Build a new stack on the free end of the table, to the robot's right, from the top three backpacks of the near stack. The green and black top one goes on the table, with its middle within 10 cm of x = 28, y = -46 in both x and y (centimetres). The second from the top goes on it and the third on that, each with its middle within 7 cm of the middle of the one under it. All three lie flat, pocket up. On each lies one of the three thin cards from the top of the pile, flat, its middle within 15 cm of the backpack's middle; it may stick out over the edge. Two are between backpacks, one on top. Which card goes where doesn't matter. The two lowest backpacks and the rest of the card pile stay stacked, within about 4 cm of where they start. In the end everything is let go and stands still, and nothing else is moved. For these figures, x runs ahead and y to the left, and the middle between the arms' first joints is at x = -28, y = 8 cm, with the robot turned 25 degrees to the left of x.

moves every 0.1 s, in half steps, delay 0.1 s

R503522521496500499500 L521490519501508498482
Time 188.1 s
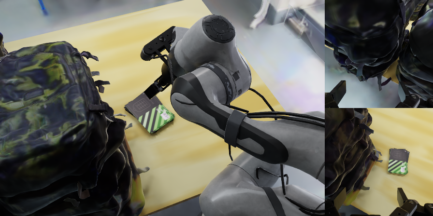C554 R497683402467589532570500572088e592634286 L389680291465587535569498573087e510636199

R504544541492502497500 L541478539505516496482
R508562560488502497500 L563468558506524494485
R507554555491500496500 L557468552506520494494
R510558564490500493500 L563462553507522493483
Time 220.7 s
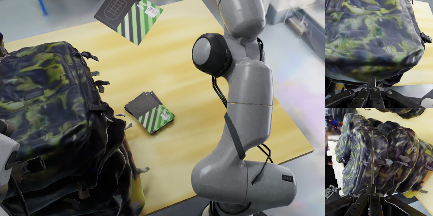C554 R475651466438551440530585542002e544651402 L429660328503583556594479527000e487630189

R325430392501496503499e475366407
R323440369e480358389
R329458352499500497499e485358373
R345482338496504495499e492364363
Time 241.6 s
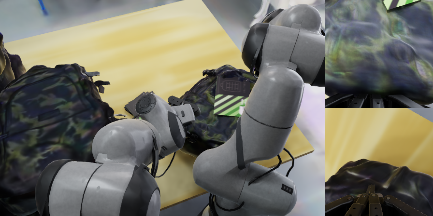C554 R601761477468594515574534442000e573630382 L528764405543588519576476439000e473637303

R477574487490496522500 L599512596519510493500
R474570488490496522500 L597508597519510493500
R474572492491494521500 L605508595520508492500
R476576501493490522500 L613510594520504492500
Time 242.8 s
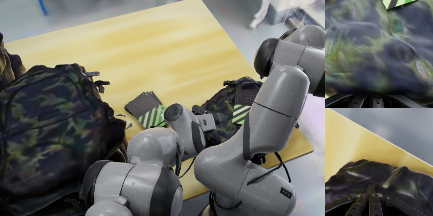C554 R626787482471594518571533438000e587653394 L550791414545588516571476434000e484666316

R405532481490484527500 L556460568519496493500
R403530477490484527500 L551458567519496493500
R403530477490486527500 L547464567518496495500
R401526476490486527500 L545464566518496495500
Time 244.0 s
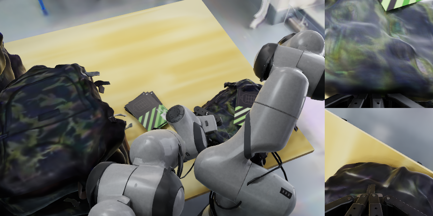C554 R627793483471594517571533438000e588659396 L551792415545588516571476434000e485668316

R401516473490486527500 L533476555518496495500
R401516473490486527500 L533476555518496495500
R401516473490486527500 L533476555518496495500
R401516473490486527500 L533476555518496495500
R401516473490486527500 L533476555518496495500
R401516473490486527500 L533476555518496495500
R401516473490486527500 L533476555518496495500
R418514489490486527514 L512474537518496495500
R436512506490486527500 L489472517518496495500
R446510513490486527500 L476470503518496495500
R470506528491488525492 L462448489514498497500
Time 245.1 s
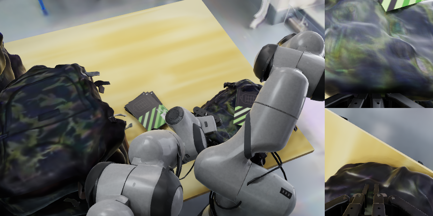C554 R626793484468593516571535439014e589661396 L550792415546587520572477434000e483667317

R495502544492490519490 L451426473510500499500
R507500548494492513492 L455422466506502499500
R519478548496494507500 L458396455
R517458543494496506500 L461378453
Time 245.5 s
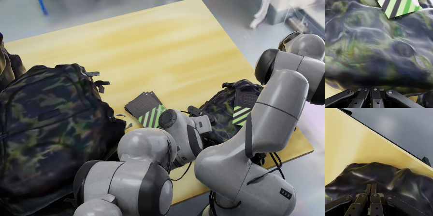C554 R627790488461591514570539440004e591665397 L545784415548585524572478435000e477659315

R509434534495496504500 L448360444502498504500
R503416528495496504496 L432348436501492506500
R494438520495496504514 L441384437499492504500
R458458513495490504500 L437398435497492505500
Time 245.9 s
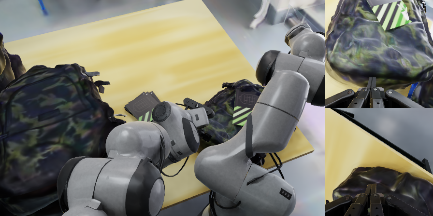C554 R630780492461591514570539440002e591665397 L540768413547584527574479436000e474648310

R425478513498486503500 L440410434497490505500
R396490513499482502492 L439412436497488505500
R404496508499482502486 L451426444498490503500
R401494509500482500488 L450420445498490503500
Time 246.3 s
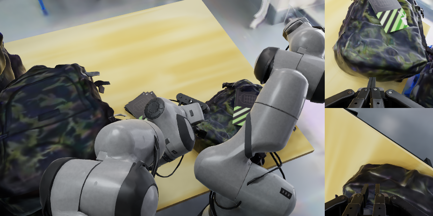C554 R622778494460591512572540443005e589662397 L534757409545584529577479440000e471637303

R402492507503480499500 L448416444496490502500
R395490507504478498500 L444408444496488502500
R413490505504480498500 L453424448496492502500
R409490504504480498496 L450420445496490502500
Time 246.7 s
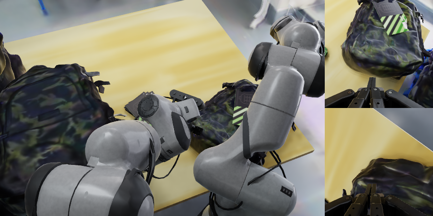C554 R610777496460591511576540448004e584658398 L529747406544584531580479444000e469629296

R406488505504478498514 L449418443496490502500
R396488506506478499500 L445410442496488502500
R413490505504480498500 L451426447498490503500
R410490506504480498492 L450422445498490503500
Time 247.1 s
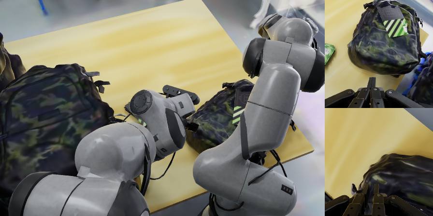C554 R598775497459591510579541455018e579654398 L523737404542584533583479448000e468622288

R407490506506478499486 L446420443498488503500
R398490510507478497488 L443412441496488502500
R415492506506480499500 L450428448496490502500
R410490506504480498500 L446426448498490503500
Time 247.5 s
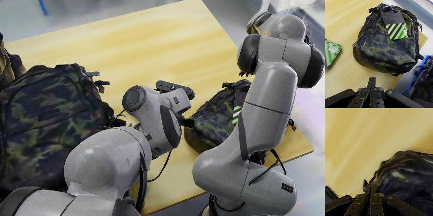C554 R587774498459591510583541461004e575651398 L518726400541584535585478452000e468616279

R407490506504478498500 L444424447498488503500
R399488508507478497500 L439418443498486503500
R416490507507480497496 L448432449498488503500
R412492502507480497514 L446428448498488503500
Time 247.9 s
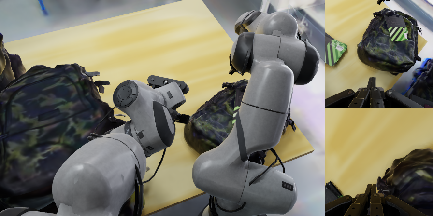C554 R575773500459591509585541468003e571648398 L513716397539584537588478457000e467612269

R409494500507478497500 L444426447497488505500
R400494499507476497500 L438420445497486505500
R416496500504480498492 L446436450497488505500
R413496498505478496486 L439436448498488506500
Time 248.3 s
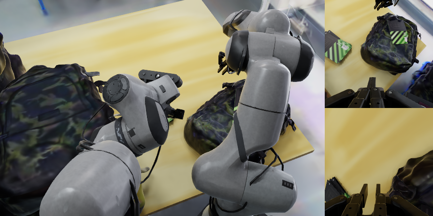C554 R564773500459591508588541476016e567646398 L508705394538584539590477462000e468609260

R410498496505476496488 L435436443497486508500
R399500493506472494500 L427430440497484508500
R417500496505476496500 L438444445497488508500
R412502492504474493513 L433446442497486508500
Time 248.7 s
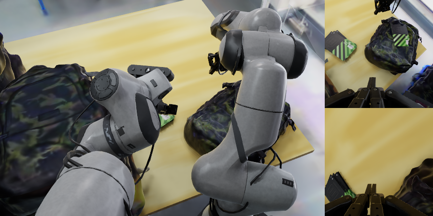C554 R552773500461592506590540484004e563645398 L502695391536584541592477467000e468608251

R410504488504470491513 L429450437497484508500
R402504486505464489511 L421448431496482507500
R418502489503470492500 L431458438497486508500
R415504487503470492512 L427462433497484508500
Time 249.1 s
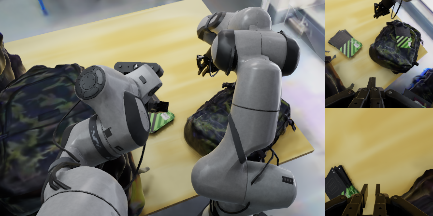C554 R541775498464593502593536496017e558645399 L494688386533584543593477473000e469607242

R416508483504468491512 L421466427497484508500
R406512479505466489510 L413466421497482508500
R421508482504472491500 L425474432497484508500
R416510478503470492513 L423478428498484506500
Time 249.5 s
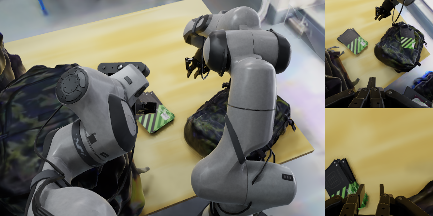C554 R529777495469595499595531510030e552644399 L485681379530584545595477481000e470608232

R416510476504468491513 L422484422498484506500
R409514474504466491511 L412488416497482505500
R425510479503472492500 L427492426496484507500
R421512479503470492513 L425494424497484508500
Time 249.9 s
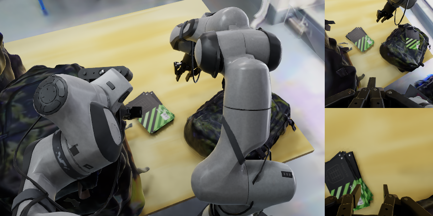C554 R519779492473596496594527521043e547644399 L476679373527584547596476486000e472609225

R419514478504468491513 L423498421498484506500
R411518475505464489511 L416502413498482506500
R424516481504470491500 L430504425497486505500
R426516482504470491512 L427504421498484506500
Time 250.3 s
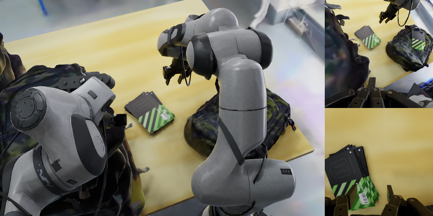C554 R508781487479598494591522535057e541644398 L465678365523584548597477494000e474611216

R432518484504468491512 L426504420498484506500
R433522485505466489510 L417506415497482505500
R446520491503472492500 L432506424497484505500
R446524491504472491512 L431506423497484505500
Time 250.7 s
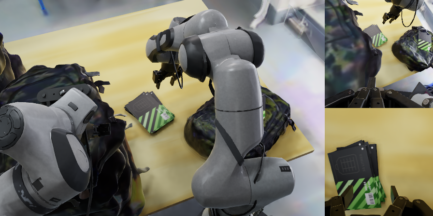C554 R500781484483598493587518545068e537644398 L457677359520584550597477500000e476613211

R448528492504470491512 L429506422498484506500
R443532491503466488510 L421506417497482505500
R452528497504472491500 L436506427497484505500
R439538494504480491500 L435506424497484505500
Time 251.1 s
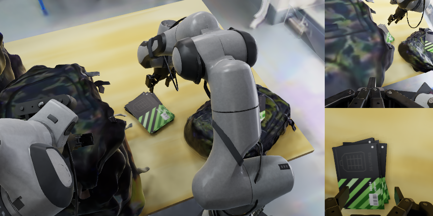C554 R494784481489599492582514556080e532645397 L447677351516585551597477507000e479616206

R431548493505488492500 L432508422497484505500
R426556489507492490500 L427508418498482503500
R433552492505496492500 L439508429498484503500
R442554493507498490500 L446508433498486503500
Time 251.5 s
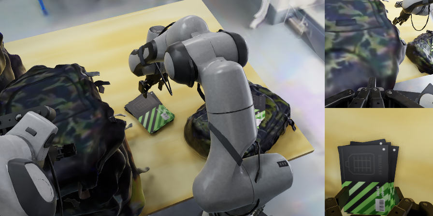C554 R486789478492600494580510560080e527648397 L438677344513585552596477514000e482619202

R456552498507498490500 L456508440497488505500
R464550500507498490500 L458510444497490505500
R468546501505498492500 L463510447498490503500
R470542502504500493500 L469510453498492503500
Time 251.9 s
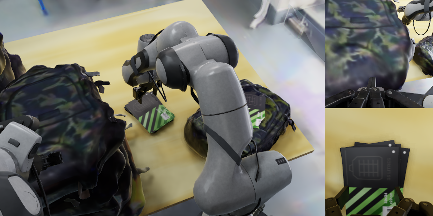C554 R482794475496600496580505560080e522650397 L432677339510585552596477519000e485621200

R472536503504500493500 L474510456498494503500
R473532504504500493500 L477510459497494505500
R472530506506498494500 L479510462497496505500
R472530506505498496500 L479510462497496505500
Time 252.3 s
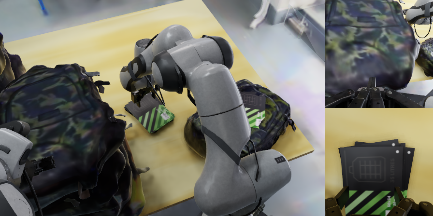C554 R481797474498600498580503560080e519652397 L429676336508585553595478521000e486622199

R472530503503498495500 L479510462496496502500
R476526503 L483512465
R480522506 L488512468
R480518508 L492510473
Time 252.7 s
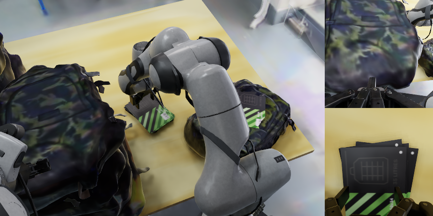C554 R480799474499600499580502560080e518653397 L427677335508585553595477523000e486622198

R481516511 L495510475
R481514511 L495510475497500505500
R479514510 L495510475497500505500
R479514510 L495508478
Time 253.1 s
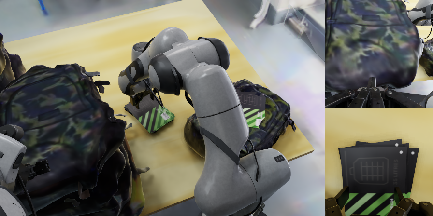C554 R479800474499600499580501560080e517654397 L426677334507585552595478523000e487623198

R485512509 L498504484
R493508507 L501502491
R499504504
R503500502
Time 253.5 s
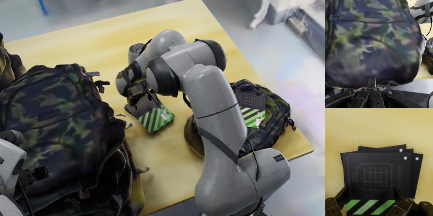C554 R477802475500600500579500561080e516656397 L426678331506585552595479523000e488624196

R504496498
R503494495 L498500503
R502496494 L498500503
R502496494 L498500503
R502496494 L498500503
R502496494 L498500503
R501494496 L498500503
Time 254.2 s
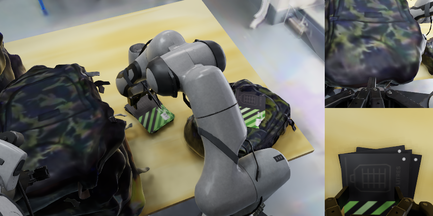C554 R477802475500600500579500561080e516657397 L426678331506585552595479523000e488625196

R501494496 L499500504
R499494497 L499498504
R499494497 L498498503
R499494497 L498496503
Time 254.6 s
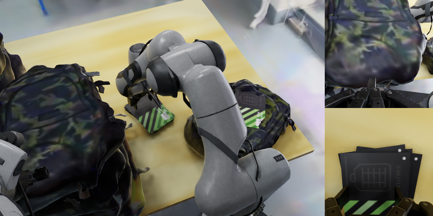C554 R478802475500600500579500561080e516656397 L426678331506586551595479523000e488624196

R499496497 L498496503
L499496504
hold
R501500496
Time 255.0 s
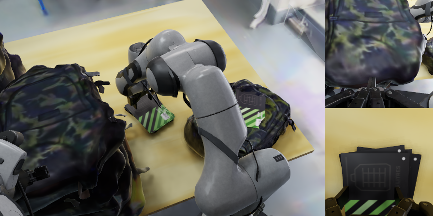C554 R477801475500600500579500561080e516656397 L426678331506586551595479523000e488624196

R501502496
R501502496
R502500497
hold
R497514479502500497500e493498496
R486540441507500493500e479500488
R478552424508500491500e471502486
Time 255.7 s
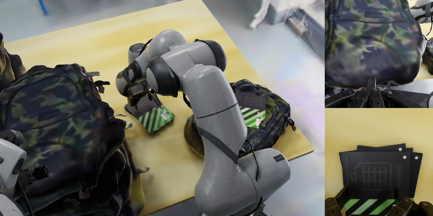C554 R478803473502600499579499561080e515656397 L426678332506586551595479523000e487624197

R479542438509500494500e473502487
R483526465508500498500
R492508495507502500500
R500500512506502502500
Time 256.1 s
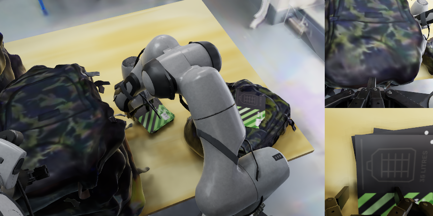C554 R475808463505600500579496561080e513656396 L426678332506586551595479523000e487624197

R502498516506502502500
R502500516506500502500
R501500513
R501502506
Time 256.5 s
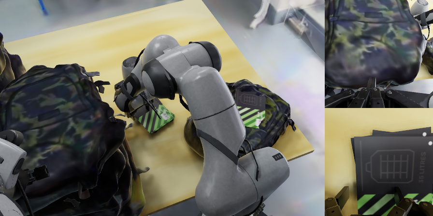C554 R475808465504600502579495561080e513656396 L426678332506586551595479523000e487624197

hold
hold
hold
hold
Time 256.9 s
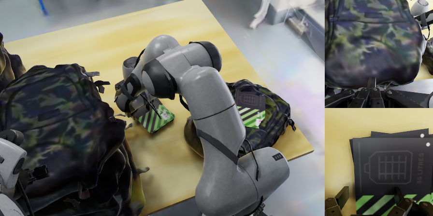C554 R475808465504600503579495561080e513656396 L426678332506586551595479523000e487624197

hold
hold
hold
hold
hold
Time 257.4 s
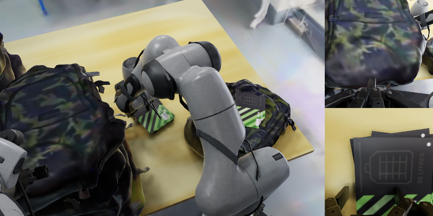C554 R475808465504600503579495561080e513656396 L426678332506586551595479523000e487624197

hold
R500500500500500500487
R500500500500500500487
R500500500500500500490
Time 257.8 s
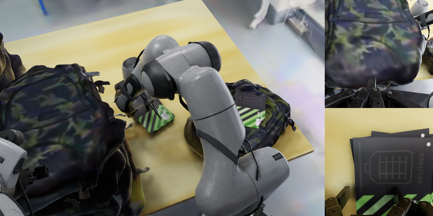C554 R475808465504600503579495561067e513656396 L426678332506586551595479523000e487624197

hold
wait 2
R516500508500504500500e508500505
R547500524500510500500e523500513
R561500531500512500500e531500515
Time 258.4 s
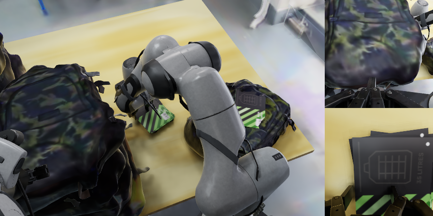C554 R476808466505600503580494560068e514656396 L426678332506586551595479523000e487624197

R552500527499510502500e529500514
R531500515499506502500
R509500504
R497500498
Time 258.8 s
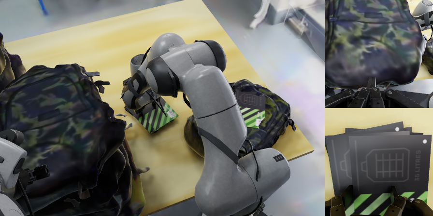C554 R484808469505600503583494556068e516656397 L426678332506586551595479523000e487624197

R493500496
R493500496
R495500497
R497500498
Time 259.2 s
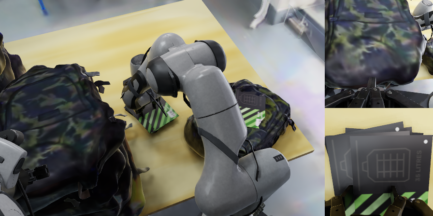C554 R483808469505600503583494556068e516656397 L426678332506586551595479523000e487624197

hold
hold
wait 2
R500480500
R500460500
